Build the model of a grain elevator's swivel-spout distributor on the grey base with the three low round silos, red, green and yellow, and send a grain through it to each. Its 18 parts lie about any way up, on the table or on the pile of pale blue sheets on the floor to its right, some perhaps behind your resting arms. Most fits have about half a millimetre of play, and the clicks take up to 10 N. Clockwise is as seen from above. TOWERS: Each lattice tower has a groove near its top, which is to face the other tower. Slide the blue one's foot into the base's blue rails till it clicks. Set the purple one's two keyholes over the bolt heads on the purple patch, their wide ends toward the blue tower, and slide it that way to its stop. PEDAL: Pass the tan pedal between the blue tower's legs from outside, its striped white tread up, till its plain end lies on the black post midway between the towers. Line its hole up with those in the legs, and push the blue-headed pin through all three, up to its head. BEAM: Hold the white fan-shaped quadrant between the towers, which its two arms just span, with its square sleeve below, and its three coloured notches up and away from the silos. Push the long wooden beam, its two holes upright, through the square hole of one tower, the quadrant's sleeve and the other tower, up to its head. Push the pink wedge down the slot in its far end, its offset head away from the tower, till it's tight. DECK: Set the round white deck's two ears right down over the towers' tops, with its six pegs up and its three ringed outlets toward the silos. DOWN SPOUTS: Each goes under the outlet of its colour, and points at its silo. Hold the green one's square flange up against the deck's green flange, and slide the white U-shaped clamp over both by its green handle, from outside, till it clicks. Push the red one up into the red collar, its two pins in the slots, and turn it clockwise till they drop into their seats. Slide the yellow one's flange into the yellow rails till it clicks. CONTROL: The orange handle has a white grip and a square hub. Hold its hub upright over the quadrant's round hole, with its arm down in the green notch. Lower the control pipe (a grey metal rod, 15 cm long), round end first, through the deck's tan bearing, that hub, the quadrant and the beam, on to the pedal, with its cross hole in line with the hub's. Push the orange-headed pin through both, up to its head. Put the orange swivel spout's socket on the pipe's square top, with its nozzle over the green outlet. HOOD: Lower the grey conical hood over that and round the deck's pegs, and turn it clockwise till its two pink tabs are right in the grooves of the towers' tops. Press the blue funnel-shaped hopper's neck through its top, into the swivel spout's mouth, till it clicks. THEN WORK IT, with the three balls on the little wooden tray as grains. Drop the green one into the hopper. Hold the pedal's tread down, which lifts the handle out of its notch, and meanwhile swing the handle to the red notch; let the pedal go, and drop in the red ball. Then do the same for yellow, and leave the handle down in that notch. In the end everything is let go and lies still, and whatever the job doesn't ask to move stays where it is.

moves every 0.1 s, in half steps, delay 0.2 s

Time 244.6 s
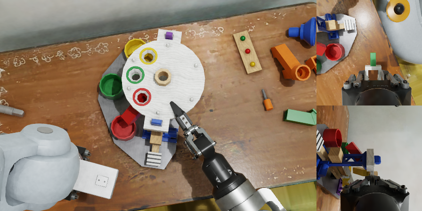C577 R501680293445500583500400500008e614653183 L457695258495600501478500402041e410547234

R500508498 L504542494500486502490
R500506498 L502540496500488500490
R502506500 L502538494498490500490e533516522
R502506500 L504530496500490500490e545502520
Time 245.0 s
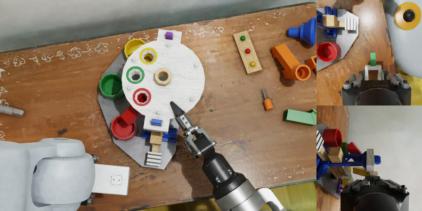C577 R501680293445500583500400500008e614653182 L460704256496600500493500400041e415553241

R502506500e496506490 L498524500500494502490
R502506500e496508490 L498520496500494500490
R500506498 L500512500
R500506498 L500510498e526496507
